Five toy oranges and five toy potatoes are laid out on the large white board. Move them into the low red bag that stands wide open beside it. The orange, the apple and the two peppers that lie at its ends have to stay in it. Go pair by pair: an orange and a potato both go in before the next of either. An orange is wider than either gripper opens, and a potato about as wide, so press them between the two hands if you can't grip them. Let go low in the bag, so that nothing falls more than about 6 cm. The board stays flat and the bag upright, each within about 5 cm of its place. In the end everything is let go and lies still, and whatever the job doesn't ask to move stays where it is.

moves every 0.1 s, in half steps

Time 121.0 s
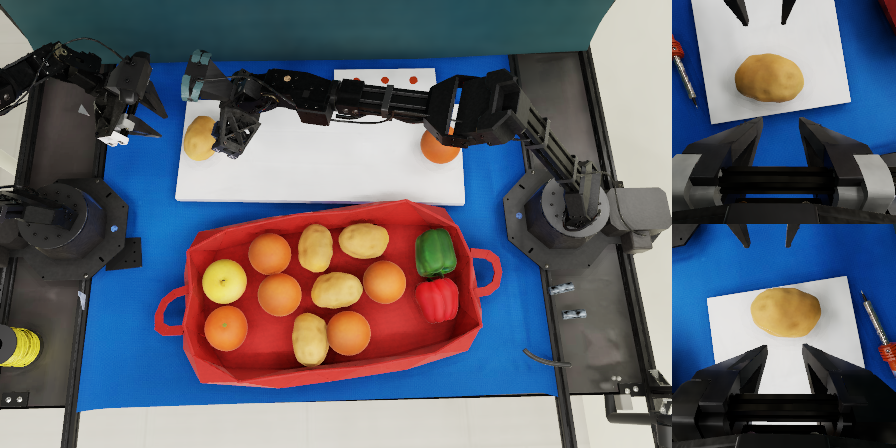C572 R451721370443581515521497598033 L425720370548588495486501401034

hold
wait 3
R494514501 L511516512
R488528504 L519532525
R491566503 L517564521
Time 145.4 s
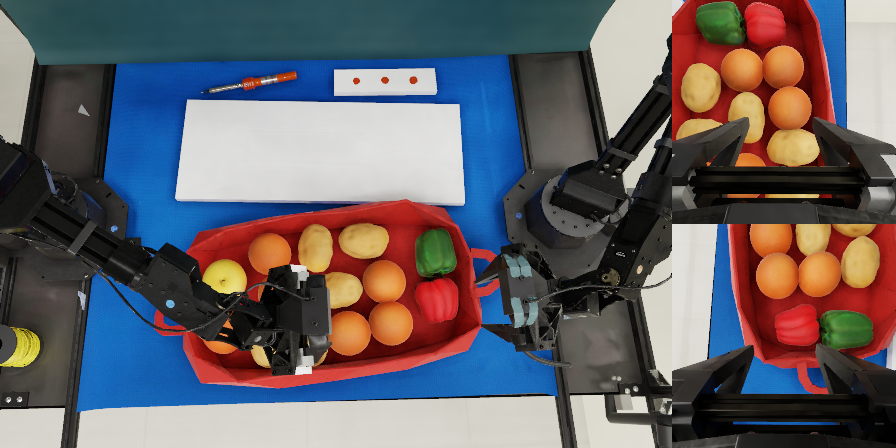C572 R562704285442581506496490599061 L503706278559580509511504401062

hold
hold
hold
hold
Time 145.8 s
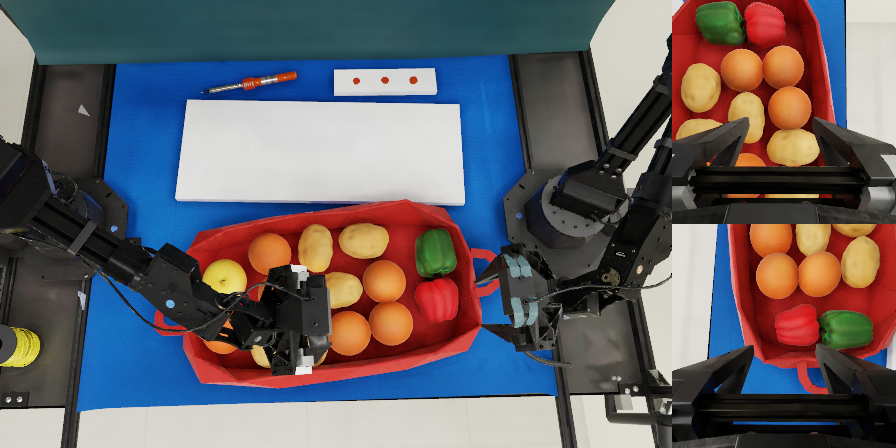C572 R562704285442581506496490599061 L503706278559580509511503401062

done
